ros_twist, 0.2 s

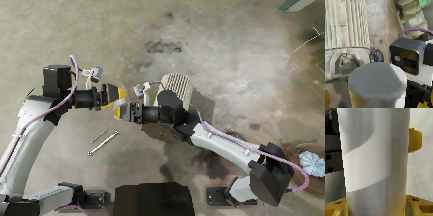R 251 112 305, 13 98 -13, 34 -17 -92, 42. L 299 122 325, 28 -87 -41, -24 -48 85, 88. Camera -26 -16 886, 45 -2 -89, -2 -100 1

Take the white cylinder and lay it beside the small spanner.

right_twist: {linear: {x: 0.000, y: 0.000, z: 0.000}, angular: {x: 0.00, y: 0.00, z: 0.00}}
right_gripper: {position: 0.036}
left_twist: {linear: {x: 0.000, y: 0.001, z: 0.004}, angular: {x: 0.00, y: -0.03, z: 0.00}}
left_gripper: {position: 0.078}
